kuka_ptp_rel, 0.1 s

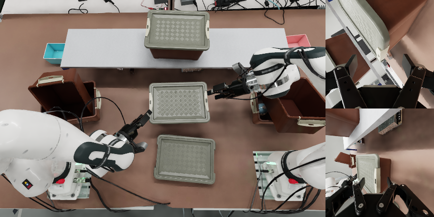R joints 26 -3 5 -155 93 139 -52, 324 -189 150, -1 77 -64, 1 -64 -77, 75. L joints -44 0 -32 -165 132 123 -50, 236 133 146, 77 -51 -38, -2 58 -81, 76. Camera -43 32 1036, 32 2 -95, 0 -100 -3

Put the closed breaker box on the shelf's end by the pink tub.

R: GRIP(76.1)
L: GRIP(76.3)
